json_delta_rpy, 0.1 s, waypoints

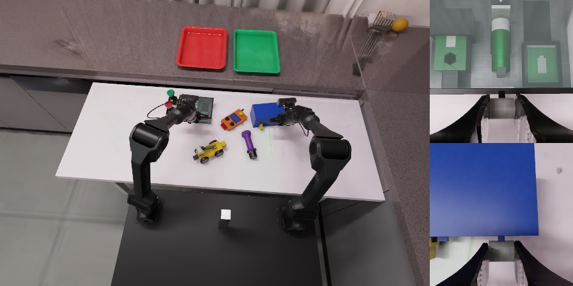R 436 -270 78, 47 9 -88, 18 -98 0, 22. L 426 155 66, 45 -2 -89, -4 -100 0, 22. Camera -179 37 995, 46 0 -89, 5 -100 2

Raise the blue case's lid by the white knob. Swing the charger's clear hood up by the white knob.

{"right": {"position": {"x": 25.6, "y": 4.1, "z": 34.7}, "rotation": {"roll": 0.0, "pitch": -0.1, "yaw": -0.3}, "grip": 0.17}, "left": {"position": {"x": 9.0, "y": -0.6, "z": 46.8}, "rotation": {"roll": -0.4, "pitch": -5.0, "yaw": 0.0}, "grip": 0.17}}
